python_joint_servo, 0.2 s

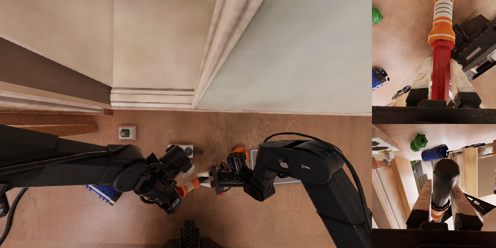R joints 22 136 -40 -66 50 100, 94 -54 117, -21 91 -35, -97 -14 19, 24. L joints -50 108 -68 27 7 -2, 106 53 242, -67 -20 -71, -45 -65 61, 24. Camera 357 7 605, -3 0 -100, -1 -100 0
right.servo_j([0.392, 2.381, -0.704, -1.145, 0.876, 1.738])
right.gripper.move(0.024)
left.servo_j([-0.880, 1.877, -1.192, 0.472, 0.116, -0.042])
left.gripper.move(0.024)

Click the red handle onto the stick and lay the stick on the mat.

right.gripper.move(0.000)
left.servo_j([-0.880, 1.879, -1.195, 0.474, 0.115, -0.040])
left.gripper.move(0.000)
